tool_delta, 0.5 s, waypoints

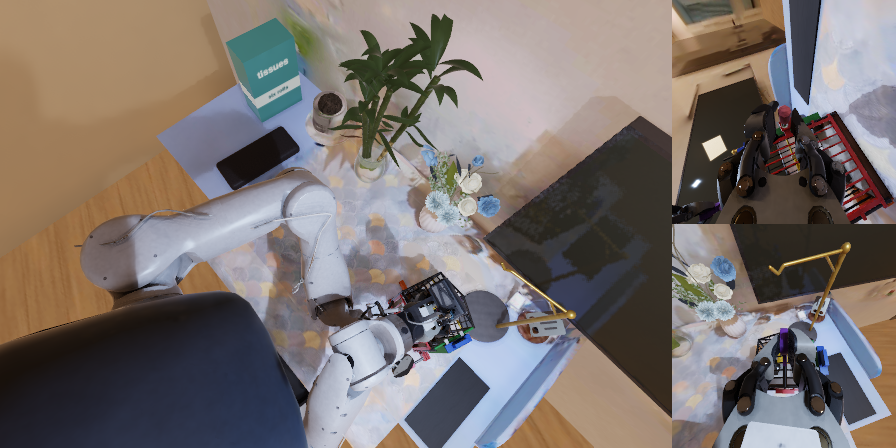R 245 707 97, 84 34 41, 44 0 -90, 11. L 173 909 -32, 76 34 -56, -16 93 34, 16. Camera 1020, 0 93 36, 100 0 0

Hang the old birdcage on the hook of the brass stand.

R500500500500500500489 L494499501500500500484
